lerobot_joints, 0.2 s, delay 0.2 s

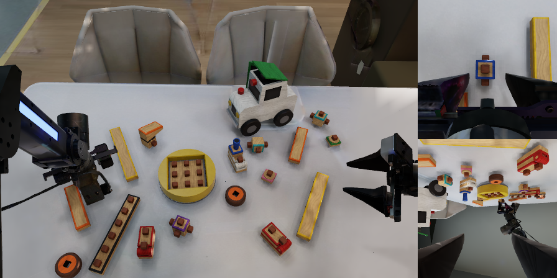R joints -38 124 57 -40 -64 -111, 313 -294 177, 43 80 -43, -88 48 1, 61. L joints -1 147 79 8 -10 164, 507 294 33, 47 17 -87, 34 -94 0, 59. Camera 5 27 702, 64 -7 -76, -11 -99 0
{"right_j1.pos": -37.9, "right_j2.pos": 123.7, "right_j3.pos": 57.3, "right_j4.pos": -40.1, "right_j5.pos": -64.4, "right_j6.pos": -111.2, "right_grip.pos": 73, "left_j1.pos": -1.0, "left_j2.pos": 147.2, "left_j3.pos": 79.4, "left_j4.pos": 8.1, "left_j5.pos": -9.6, "left_j6.pos": 163.8, "left_grip.pos": 71}

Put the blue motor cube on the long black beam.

{"right_j1.pos": -37.9, "right_j2.pos": 123.7, "right_j3.pos": 57.3, "right_j4.pos": -40.1, "right_j5.pos": -64.4, "right_j6.pos": -111.2, "right_grip.pos": 75, "left_j1.pos": -0.8, "left_j2.pos": 149.3, "left_j3.pos": 81.7, "left_j4.pos": 7.9, "left_j5.pos": -9.3, "left_j6.pos": 163.8, "left_grip.pos": 65}
